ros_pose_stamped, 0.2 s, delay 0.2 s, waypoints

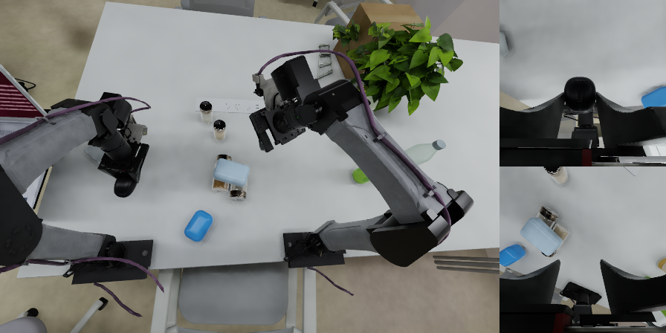R 282 -143 211, 35 22 -91, 50 -86 -1, 75. L 223 282 73, -7 1 -100, -19 -98 1, 55. Camera 7 3 707, 36 -14 -92, -5 -99 14
right_pose: {position: {x: 0.2824, y: -0.1435, z: 0.2109}, orientation: {x: -0.944, y: -0.253, z: -0.204, w: 0.061}}
right_gripper: {position: 0.0745}
left_pose: {position: {x: 0.2228, y: 0.2822, z: 0.0730}, orientation: {x: 0.995, y: -0.095, z: -0.033, w: 0.001}}
left_gripper: {position: 0.0551}

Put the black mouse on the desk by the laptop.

right_pose: {position: {x: 0.2826, y: -0.1437, z: 0.2107}, orientation: {x: -0.942, y: -0.260, z: -0.204, w: 0.057}}
left_pose: {position: {x: 0.2120, y: 0.3800, z: 0.0581}, orientation: {x: 0.990, y: -0.140, z: -0.015, w: -0.001}}
left_gripper: {position: 0.0373}
